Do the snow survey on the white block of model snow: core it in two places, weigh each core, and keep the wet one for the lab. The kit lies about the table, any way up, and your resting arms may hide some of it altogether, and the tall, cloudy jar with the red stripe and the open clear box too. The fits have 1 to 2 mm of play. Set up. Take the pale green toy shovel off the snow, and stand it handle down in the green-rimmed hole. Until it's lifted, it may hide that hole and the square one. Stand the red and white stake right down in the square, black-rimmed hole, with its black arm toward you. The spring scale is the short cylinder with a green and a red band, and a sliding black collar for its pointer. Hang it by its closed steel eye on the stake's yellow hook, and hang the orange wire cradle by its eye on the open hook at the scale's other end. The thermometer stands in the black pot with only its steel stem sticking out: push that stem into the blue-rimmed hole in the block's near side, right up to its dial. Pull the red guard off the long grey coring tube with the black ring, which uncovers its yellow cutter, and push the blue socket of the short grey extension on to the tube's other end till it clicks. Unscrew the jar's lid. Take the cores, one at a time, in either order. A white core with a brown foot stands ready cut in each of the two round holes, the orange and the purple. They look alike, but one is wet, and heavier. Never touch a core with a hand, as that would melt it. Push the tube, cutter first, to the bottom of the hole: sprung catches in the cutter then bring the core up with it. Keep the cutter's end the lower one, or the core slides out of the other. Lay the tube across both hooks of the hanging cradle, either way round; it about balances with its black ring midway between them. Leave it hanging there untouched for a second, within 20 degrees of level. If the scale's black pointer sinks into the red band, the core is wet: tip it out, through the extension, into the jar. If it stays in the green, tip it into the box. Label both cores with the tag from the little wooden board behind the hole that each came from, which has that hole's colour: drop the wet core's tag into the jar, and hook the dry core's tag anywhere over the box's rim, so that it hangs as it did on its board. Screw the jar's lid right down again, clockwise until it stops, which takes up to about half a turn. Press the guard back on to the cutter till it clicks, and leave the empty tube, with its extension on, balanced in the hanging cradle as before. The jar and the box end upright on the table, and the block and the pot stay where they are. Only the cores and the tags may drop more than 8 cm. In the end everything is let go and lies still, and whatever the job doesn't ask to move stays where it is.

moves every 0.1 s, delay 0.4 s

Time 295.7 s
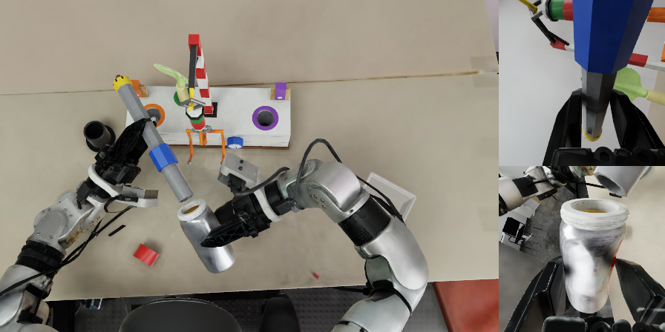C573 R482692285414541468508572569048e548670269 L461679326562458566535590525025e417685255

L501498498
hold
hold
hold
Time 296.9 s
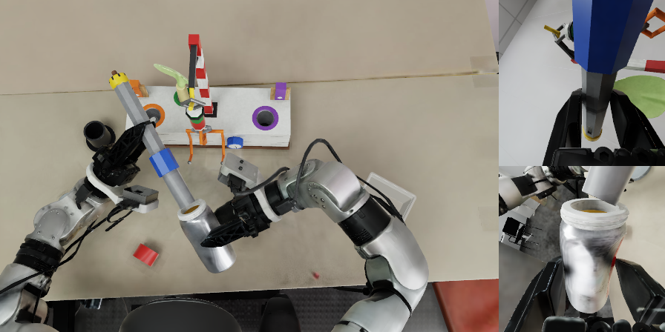C573 R482692285414541468508572569048e548670269 L462673323565449556530586542025e416684255

L506480489517500509490
L506480489517500509490
L504486493512500506490
L502493497506500503490
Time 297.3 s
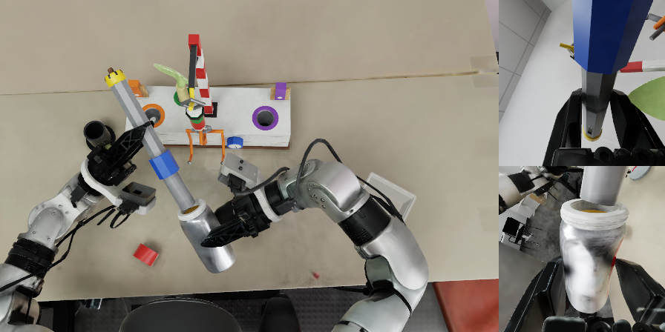C573 R482692285414541468508572569048e548670269 L464666319571447546519578559025e414681255

L500497500
L500498500
L500498500
hold
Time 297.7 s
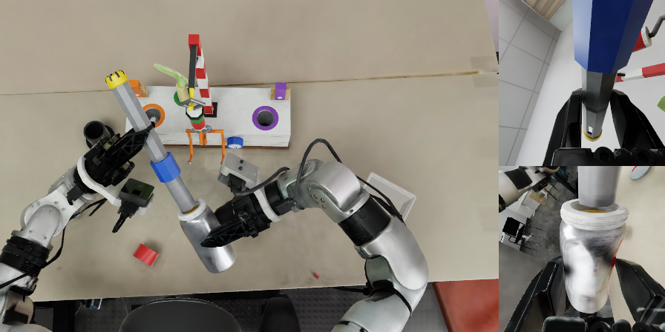C573 R482692285414541468508572569048e548670269 L465661317576447539513570570025e414679255

hold
hold
hold
hold
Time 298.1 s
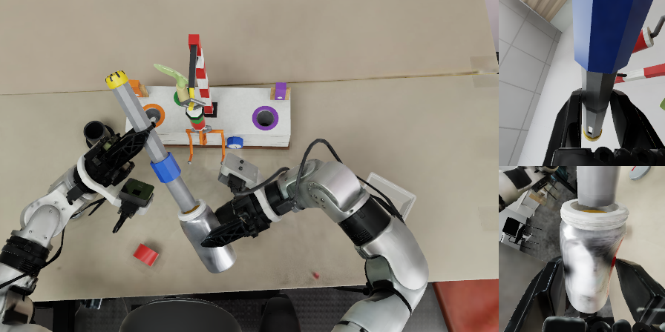C573 R482692285414541468509572569048e549670269 L465661316576447538514570570025e414679256

R506503500505504500490 L495496509
R513505501509508501490 L490494517
R517506501512510501490 L484496518499498494490
R516503501513509502490 L481502513497497488490
R514503501514509502490 L481503505496497482490
R514503502513509502490 L481502500497496479490
R513503502513508501490 L482501497498496478490
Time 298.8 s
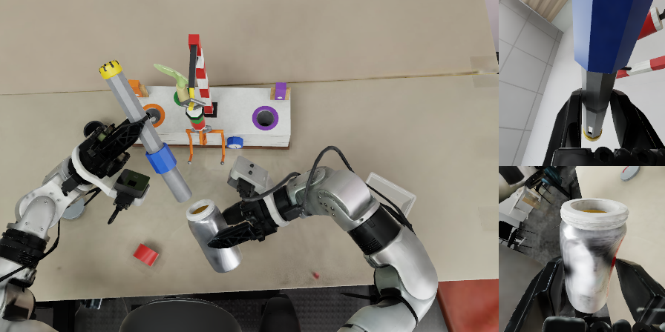C573 R485694285413543476513568572048e552671265 L463658320575446538513568572025e414678258

R514503504513508501490 L483500495499496478490
R514504503513508501490 L483499494499496478490
R514504503513508501490 L483500494499496478490
R514503503512508500490 L484500494499496478490
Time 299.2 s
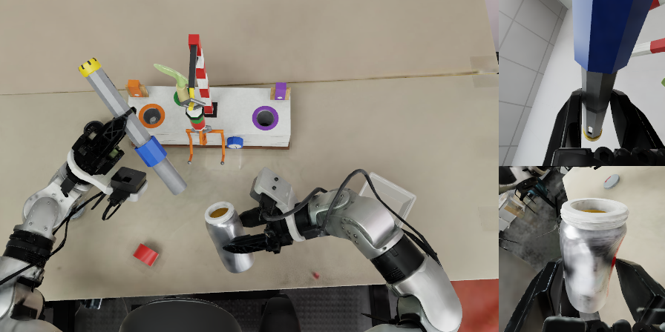C573 R491696285410543491521559578048e559672255 L457660321562435543523568570025e416682257

R514503504512508500490 L484501495499496478490
R514503504512508500490 L484502494498496478490
R514504504512508500490 L484503494498497478490
R514504503512508500490 L484503494498497479490
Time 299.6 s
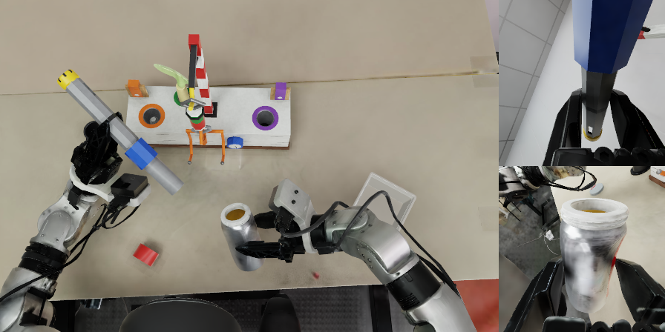C573 R496697285409542506528549582048e563671246 L451660320541422547536561570025e418687254

R514504503512508500490 L485503494499497479490
R515504503512508499490 L491502495499498486490
R516504503513508499490 L497502497500500493490
R516504502513509500490 L502501498
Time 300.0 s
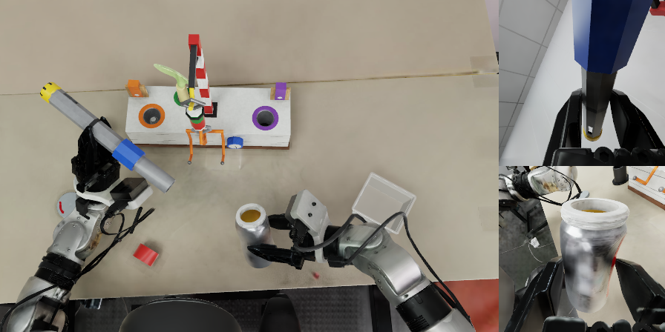C573 R502699286410539521537539584048e565671237 L444661318514415551547551572025e422692251

R516505502513509500490 L503502499
R520506502514511500490 L504502499
R522508502515512500490 L504502499
R525509501516513499490 L503502499
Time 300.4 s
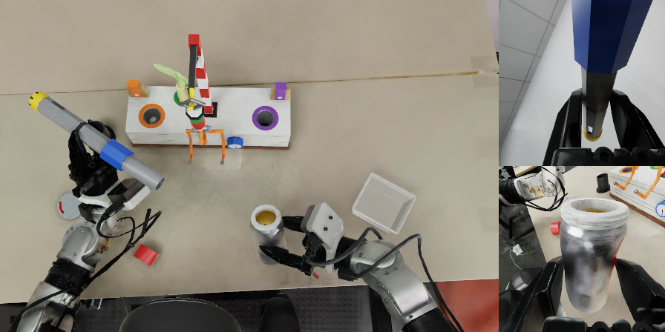C573 R507701286413536533544530584048e565671230 L441661317503414551551545574025e423694250

R526509501517513499490 L504502499
R526512499517513499490 L504502499
R522513498515511499490 L504502499
R517513496511509499490 L504502499
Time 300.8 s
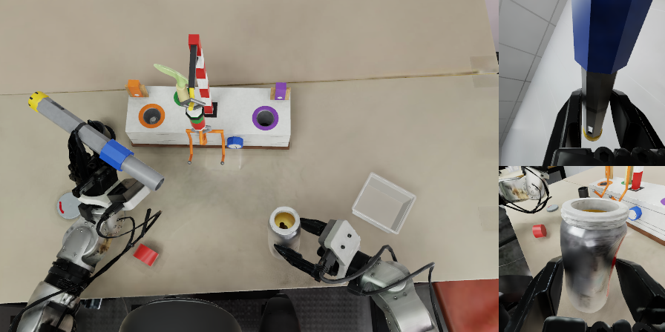C573 R514703287418527551556518581048e562675222 L441661317502414551551545574025e423694250

R509514495505504499490 L504502499
R503516495 L503502499
R499516495 L503502499
R498515494 L502501500
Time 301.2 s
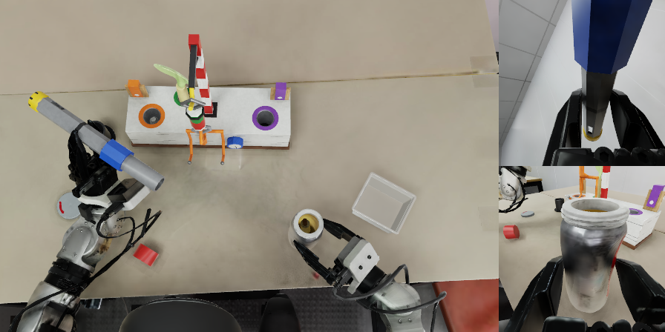C573 R522705289427514567568503573048e557681215 L441661317502414551551545574025e423694250

R497511494
R497511494
R497512494
R497513494
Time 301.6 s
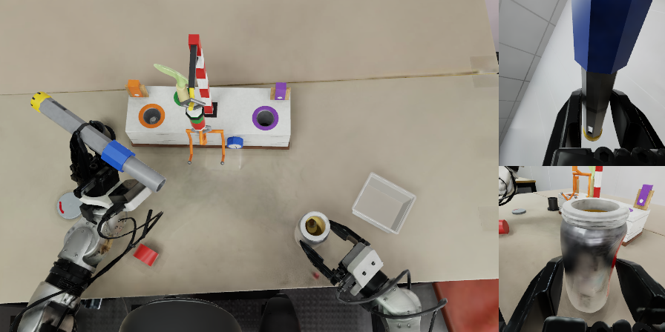C573 R525709289429512570570499571048e555684215 L442661317503414551552545573025e423695250

R497510494
R496507494
R496505494
R496504494
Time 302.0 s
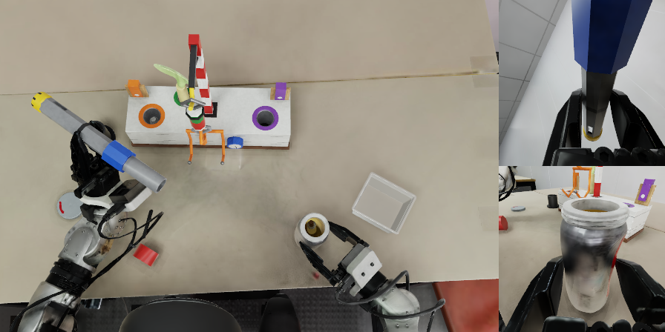C573 R525711289429512570570499571048e554686216 L442661317503414551552545573025e424695250

R496504495
R496504495
R496504494
R496504494
R496504494
R496504494
R496504494
R496504494
R497503496
R498502498
hold
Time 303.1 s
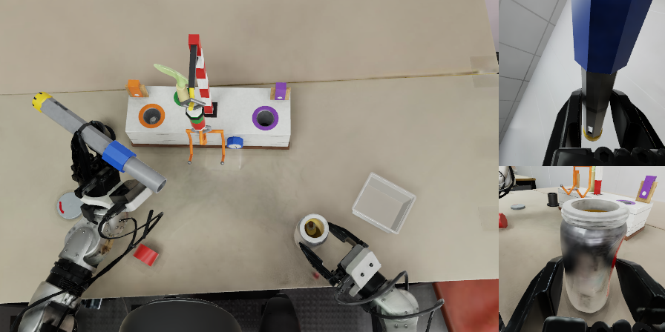C573 R525713289429512570570500571048e553686216 L442662317503414551552545573025e424695250

hold
hold
hold
R500501499500501500524
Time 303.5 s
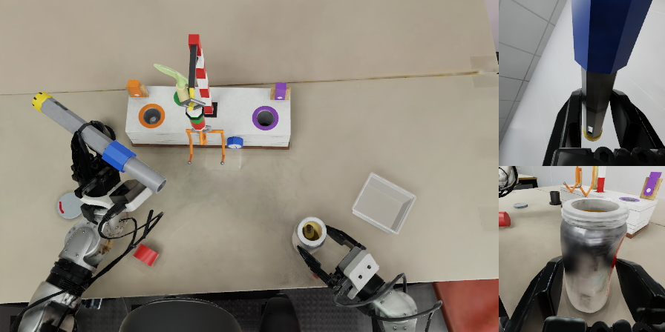C573 R524713288429513569569500572048e553686215 L442662317503414551552545573025e424695250

R500501499500501499524
R500500499500500499520
hold
hold
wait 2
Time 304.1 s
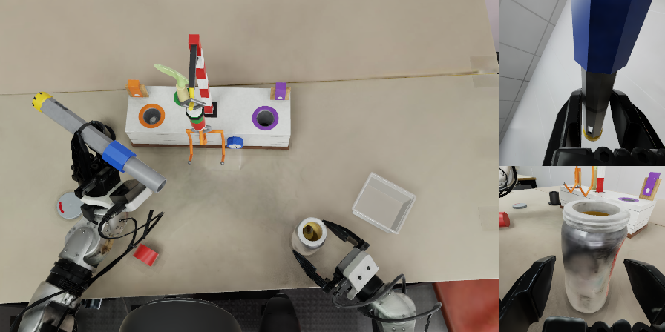C573 R524713287429513569570500571069e553686215 L442662317503414551552545573025e424695250

hold
hold
hold
hold
R511498490 L502502502493502496490
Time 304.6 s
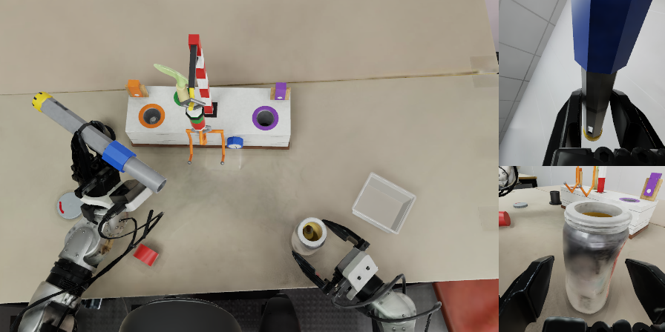C573 R524713287429513569570500572070e553686214 L442662317503414551552545573025e424695249

R521497480 L504503504487505491490
R529494474 L504503505484507487490
R531492475 L504502506483507486490
R522482477502501504500 L504503507483507487490
R513473478501501506500 L505504508483507487490
R502463482501501509500 L505504509483507487490
R495458487502500510500 L505506509482506487490
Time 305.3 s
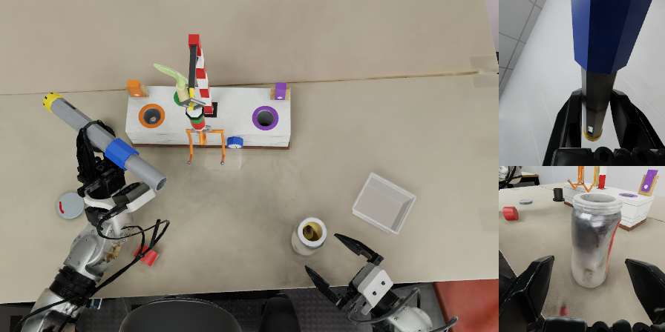C573 R531712279428514568569500572070e554681210 L444663319498424565562550560025e424696247

R495469495502501507500 L503504505488504491490
R496468501501500508500 L503504505489504492490
R497465504501501509500 L503505505489504493490
R497462504500501510500 L503505506489504492490
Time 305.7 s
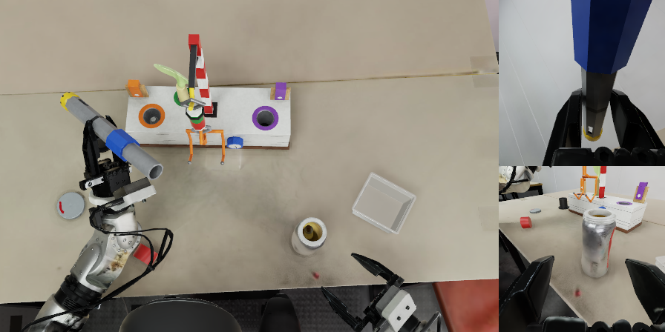C573 R534703271428509568569506572070e555674205 L446665322493440580574551544025e425697245

R499468517502501509500 L504505507488505491490
R501474530502500507500 L505505508487505490490
R502481530502501505500 L504505506489505492490
R503490529501502503500 L505506508487505491490
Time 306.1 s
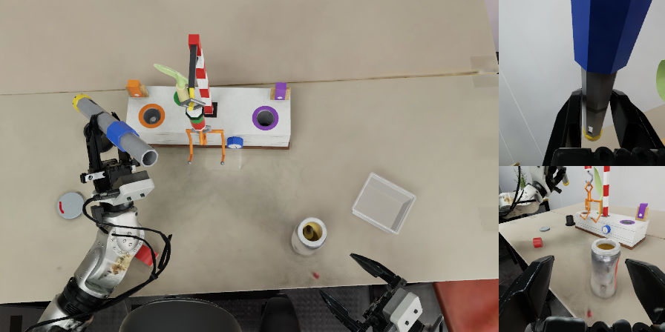C573 R532693271426503567567512573070e556668204 L447667324492451587580549535025e426698245

R503495531501502502500 L505508510485506490490
R503500533501502500500 L507508512483507488490
R503504531 L506511513482507488490
R502505529499502499500 L507512514482507487490
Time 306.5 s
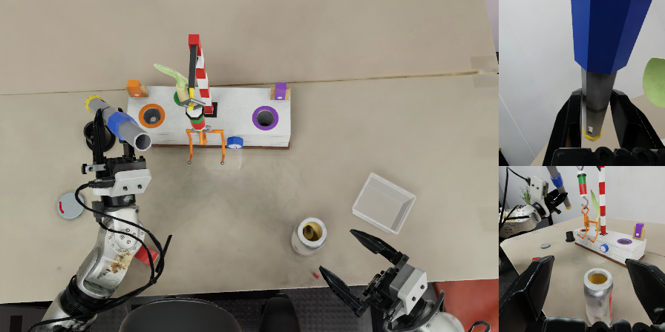C573 R531684279425496566565514574070e560666208 L448669327493465593586545524025e428699247

R501506528499501498500 L507513515481507487490e515498518
R501507527500502497500 L507514515481507488490
R500508527500502496500 L505516516481507488490
R499508527500501496500 L505518517480507489490
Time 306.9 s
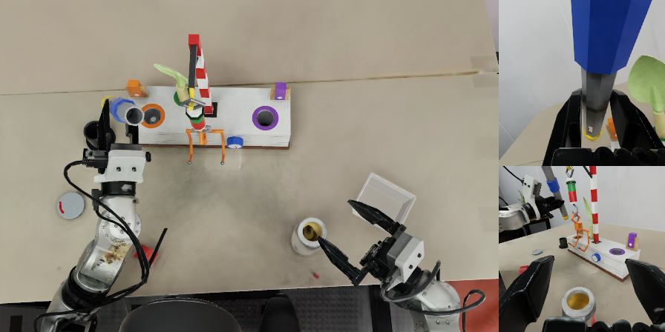C573 R530683292425494566565512575070e562670217 L451672332497487599594533507025e431698253

R498508527500501496500 L506518518480508488490
R497509528500501496500 L507520518481508488490
R496509528501501495500 L507521517481507488490
R495509529501501494500 L506524512486505491490
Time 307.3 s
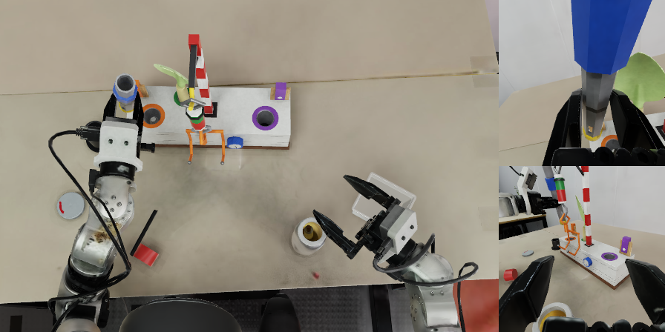C573 R529683300425495566566509575070e563674225 L453674337504505600598521495025e435696259

R494509529501501494500 L505526507491504495490
R492508530501501494500 L504518503497502498490
R491508531502501493500 L505506501
R489508532502501492500 L504499500
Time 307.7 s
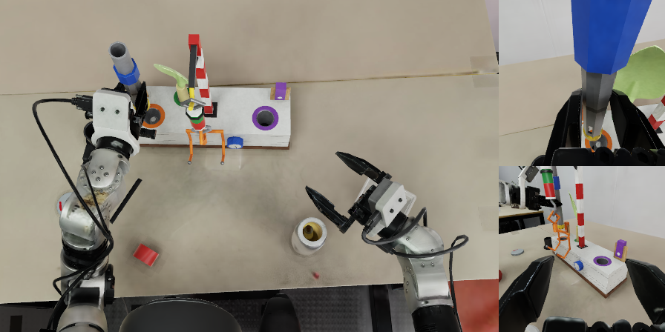C573 R526685309425496566565505576070e562677234 L455680343514524596599504484025e438692266

R488508533502501492500 L503499500
R486507534502501492500 L503499500
R484506534502501491500 L503499500
R483505532502501491500 L502499500
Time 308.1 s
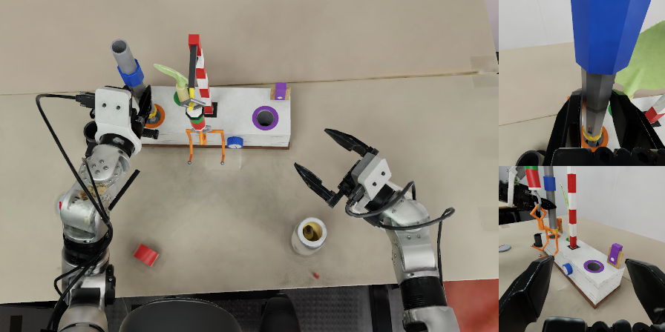C573 R522687320424500565565498576070e559681244 L455686344517529594598499482025e438692266

R485505528502501492500 L502499500
R487503523502501493500 L502499500
R493501514502500495500 L502499500
R493498512503500496500
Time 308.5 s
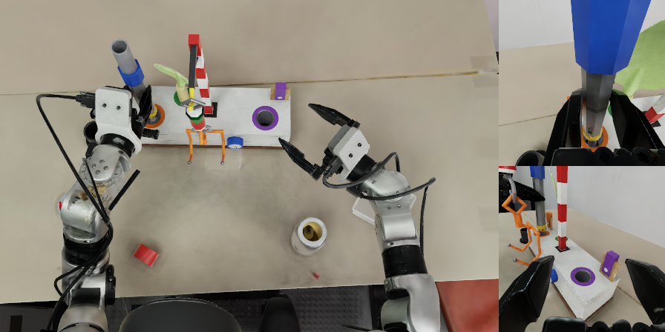C573 R516688331424504565564490576070e554682254 L455686344517529594598500482025e438693266

R492496512503500497500
R490494513503500497500
R492495511503500498500
R493495510503500498500
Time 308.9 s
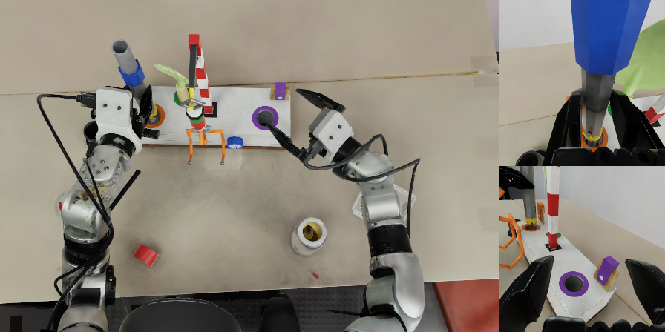C573 R512691337425510566564485575070e549681261 L456686344517529594598500482025e438693266

R493494510503499498500
R493493510503499498500
R492494509503499498500
R494494506
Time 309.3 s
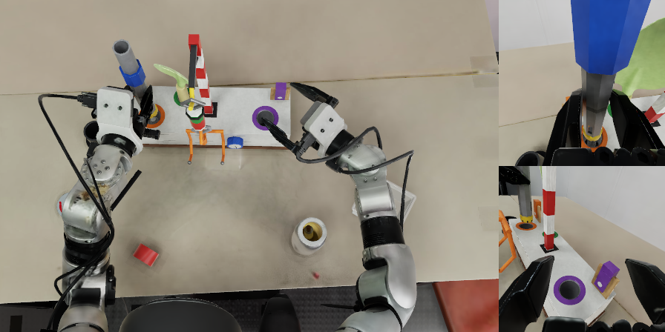C573 R510692340425511566564482575070e547681264 L456686344517529594598500482025e438693266

R496493504
R497492503
R497492503
R496491503
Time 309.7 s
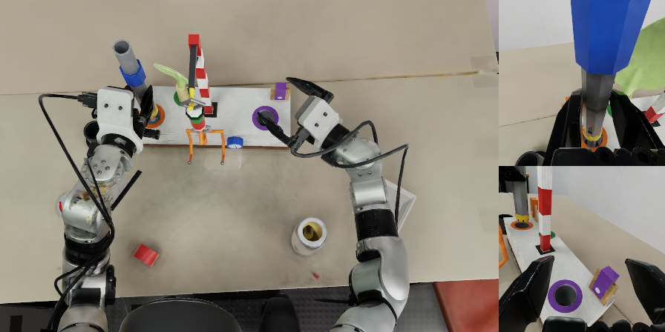C573 R508692343426512566563480575070e545681266 L456686344517529594598500482025e438693266

R496491503
R496491503
R496491503
R496491503
R496491503
R496491503
R498494502
R499497501
R499497501
R498497501
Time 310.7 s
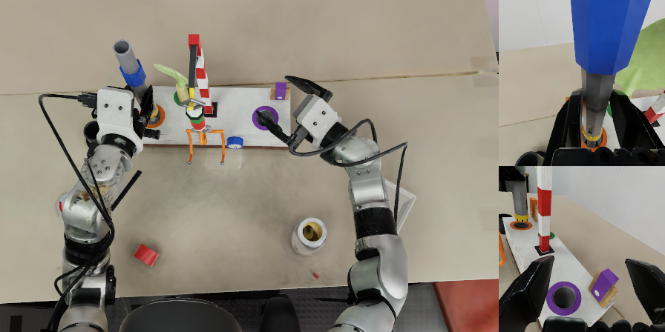C573 R508691343425512565562479575070e545680267 L456686344517529594598500482025e438693266

R498497501
R499497501
R499497501
R499497501
R498497501
R498497501
R499498500
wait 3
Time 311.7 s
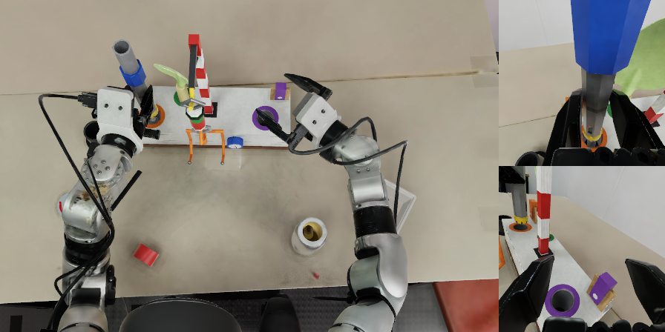C573 R508690343425512565562478575070e545680267 L456686344517529594598500482025e438693265

hold
L499505499
L499511497500500499490
L499513497
L500512499
L500512500
L500516500
L499521500
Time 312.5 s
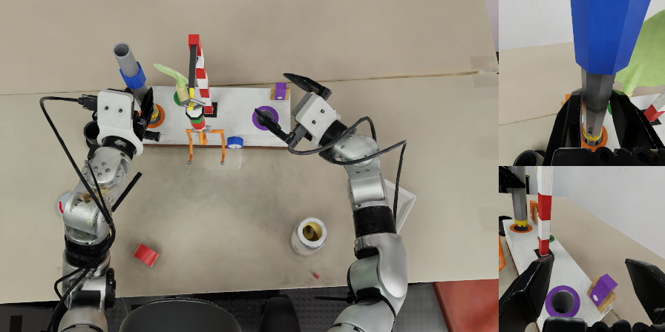C573 R507690343425511565562478575070e544680267 L456688344517529594598500482026e438694264

L500523500
L500524500
L500523500
L500519500
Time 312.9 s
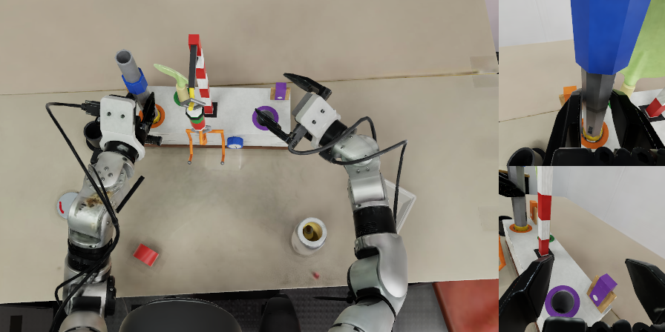C573 R507690343425511565562478575070e545680267 L456692344518528594598499482026e438696262

L500517499
L499516498498500500490
L500517498
L499513498
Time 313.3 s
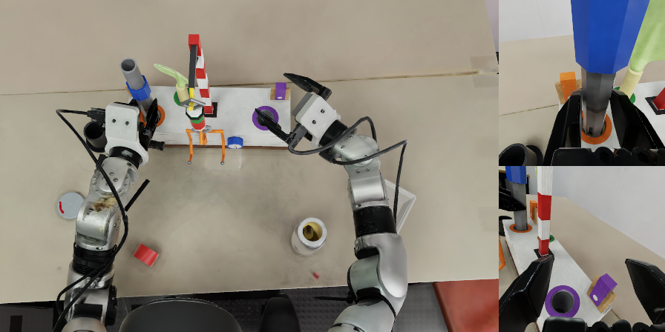C573 R507690343425511565562478575070e545680267 L456698344518527595598499482026e438698259

L499512498497500500490
L499513498497500500490
L499515498496500501490
L499515497496500501490
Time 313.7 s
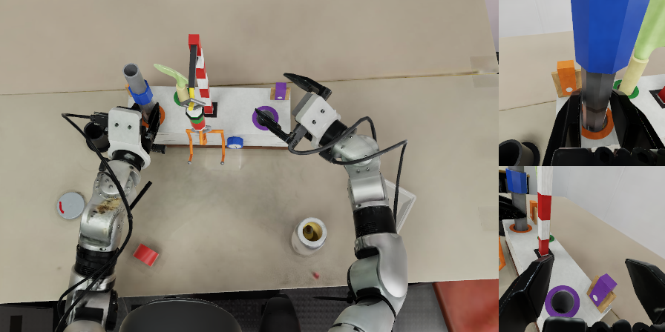C573 R507690343425511565562478575070e545680267 L456702344518528594598499482026e438699257

L500514497497500500490
L500512497
L500511497
L499510497496500501490
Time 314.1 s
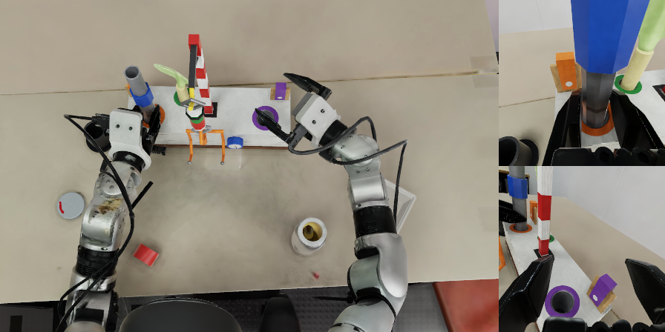C573 R507690343425511565562478575070e545680267 L456704344518529594598499482026e438699257

L499510497496500501490
L499510497496500501490
L499510497497500500490
L499510497497500500490
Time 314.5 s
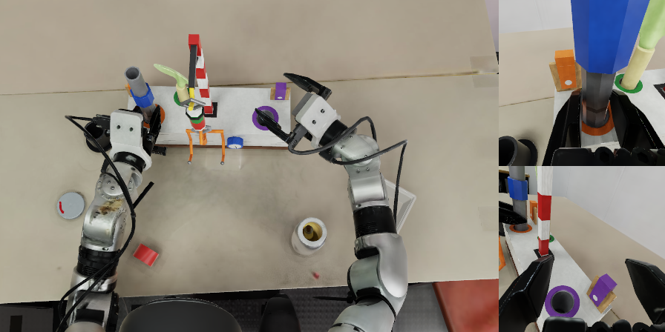C573 R507690343425511565562478575070e545680267 L456705344518528594598499482026e438699257

L499510497497500500490
L499510497496500501490
L499510497496500501490
L499510497496500501490
L499510497497500500490
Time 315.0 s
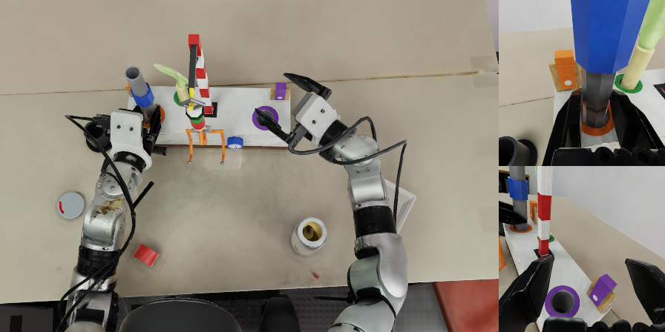C573 R507690343425511565562478575070e545680267 L456705344518528594598499482026e438699257

L499510497497500500490
L500501498500500501490
L500493499502500501490
L500482499
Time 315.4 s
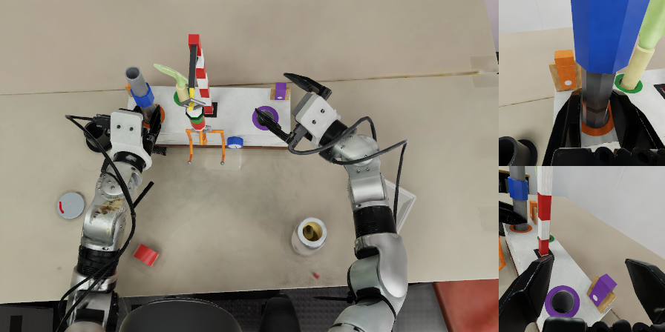C573 R507690343425511565562478575070e545680267 L456705344518528594598499482026e438699257

L499471500
L499465500
L499465500
L499466499
